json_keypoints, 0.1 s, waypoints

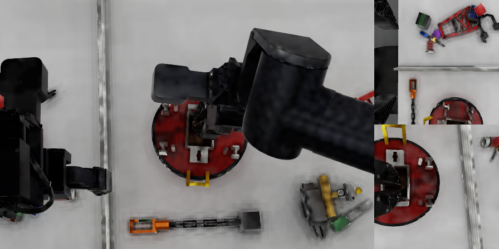R 460 -37 91, 4 27 -96, 99 -13 1, 6. L 343 176 230, 1 -6 -100, -4 -100 5, 99. Camera 203 11 1071, 25 -2 -97, -8 -100 0
{"right": {"points": [454.9, -69.2, 206.3, 447.2, -35.5, 90.6, 473.2, -38.9, 90.8]}, "left": {"points": [341.7, 182.3, 349.9, 340.4, 116.2, 233.4, 345.0, 235.2, 226.8]}}

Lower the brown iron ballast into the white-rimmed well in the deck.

{"right": {"points": [455.2, -68.9, 205.7, 441.0, -34.6, 89.9, 479.4, -39.8, 90.2]}, "left": {"points": [340.7, 182.4, 350.9, 339.8, 115.4, 234.9, 344.5, 234.4, 227.4]}}
